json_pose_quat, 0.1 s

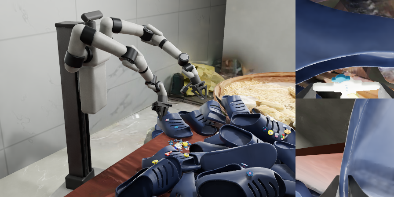R 370 76 59, 16 -59 -79, 75 59 -29, 7. L 560 275 149, 47 -4 -88, -57 75 -33, 54. Camera 934 -1642 844, -33 88 -34, 94 35 0
{"right": {"position": [0.370, 0.076, 0.059], "rotation": [0.199, 0.374, 0.870, -0.253], "gripper": 0.007}, "left": {"position": [0.560, 0.275, 0.149], "rotation": [0.219, -0.340, 0.909, -0.102], "gripper": 0.054}}

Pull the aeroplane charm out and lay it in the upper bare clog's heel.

{"right": {"rotation": [0.199, 0.373, 0.870, -0.253], "gripper": 0.000}, "left": {"position": [0.566, 0.299, 0.144], "rotation": [0.234, -0.339, 0.904, -0.118], "gripper": 0.013}}
